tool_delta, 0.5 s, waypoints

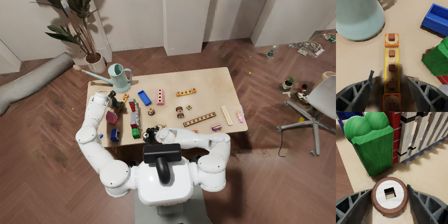R -175 1289 485, -64 71 30, 42 0 91, 51. L -399 1242 730, 22 86 45, 90 0 -43, 51. Camera 1304, -2 89 46, 100 2 0

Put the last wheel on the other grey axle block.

R509502489499500501460 L500500500500500500501
